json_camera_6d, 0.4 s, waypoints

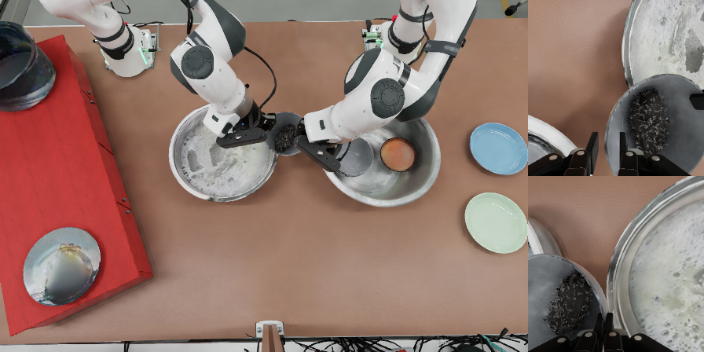R -2 -123 911, 36 28 89, -93 15 33, 5. L 123 -92 892, -29 14 95, -80 -58 -16, 24. Camera 1046, -1 -33 -95
{"right": {"position": [-0.002, -0.123, 0.911], "rotation": [0.039, 0.949, -0.311, -0.933, 0.146, 0.328], "gripper": 0.005}, "left": {"position": [0.123, -0.092, 0.892], "rotation": [-0.531, 0.802, -0.275, -0.797, -0.582, -0.159], "gripper": 0.024}}

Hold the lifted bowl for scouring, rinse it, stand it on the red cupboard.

{"right": {"position": [-0.001, -0.124, 0.909], "rotation": [0.039, 0.949, -0.311, -0.929, 0.149, 0.337], "gripper": 0.000}, "left": {"position": [0.123, -0.092, 0.892], "rotation": [-0.531, 0.802, -0.275, -0.797, -0.582, -0.159], "gripper": 0.024}}
